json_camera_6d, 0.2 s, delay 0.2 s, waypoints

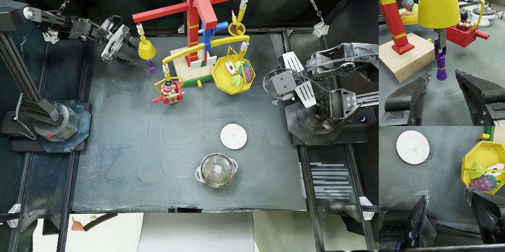R 248 -100 667, -41 22 88, -37 -93 6, 52. L -192 -259 841, 87 48 8, -45 86 -25, 37. Camera 828, 0 -29 -96
{"right": {"position": [0.248, -0.100, 0.667], "rotation": [-0.831, 0.302, -0.467, -0.371, -0.927, 0.061], "gripper": 0.052}, "left": {"position": [-0.192, -0.259, 0.841], "rotation": [0.193, -0.184, -0.964, -0.452, 0.855, -0.254], "gripper": 0.037}}

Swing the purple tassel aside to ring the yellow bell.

{"right": {"position": [0.248, -0.100, 0.667], "rotation": [-0.831, 0.301, -0.468, -0.370, -0.927, 0.060], "gripper": 0.051}, "left": {"position": [-0.182, -0.254, 0.841], "rotation": [0.207, -0.196, -0.958, -0.451, 0.850, -0.271], "gripper": 0.036}}
